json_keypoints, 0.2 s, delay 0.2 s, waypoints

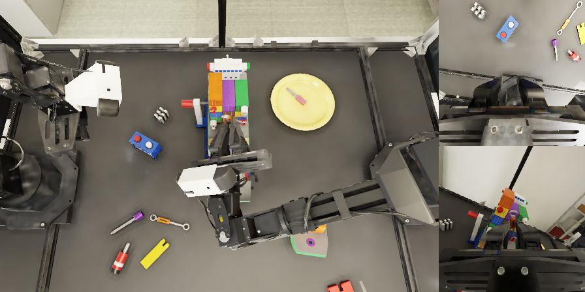R 87 -10 203, 100 -1 -3, 1 -88 47, 9. L 79 276 198, 1 0 -100, -98 -18 -1, 27. Camera -119 9 684, 32 0 -95, -1 -100 -1
{"right": {"points": [-32.7, -9.4, 206.3, 87.2, 2.6, 196.2, 87.3, -23.2, 209.9]}, "left": {"points": [77.9, 275.5, 317.8, 55.6, 271.3, 197.7, 101.8, 279.8, 198.0]}}

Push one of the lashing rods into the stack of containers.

{"right": {"points": [-27.8, 1.7, 202.5, 91.5, 7.0, 187.2, 92.1, -9.1, 199.1]}, "left": {"points": [77.9, 274.9, 317.8, 56.1, 271.6, 197.6, 101.8, 279.5, 198.0]}}
